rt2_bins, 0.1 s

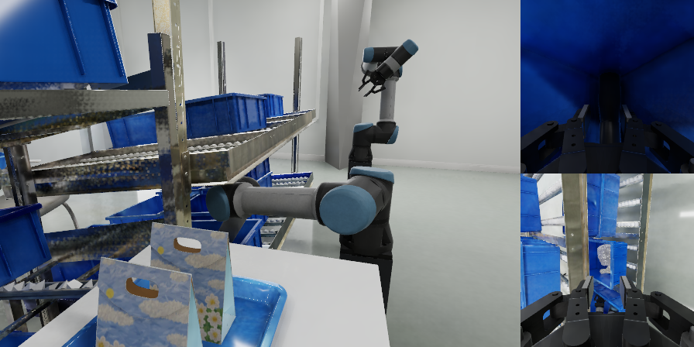R 21 -240 334, 69 0 -72, -72 0 -69, 32. L 815 332 -409, 49 -65 -58, -75 2 -66, 35. Camera 59 1494 346, 28 -92 -26, -96 -29 0

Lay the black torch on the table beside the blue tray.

0 128 128 128 128 128 128 161 130 128 126 128 130 128 149
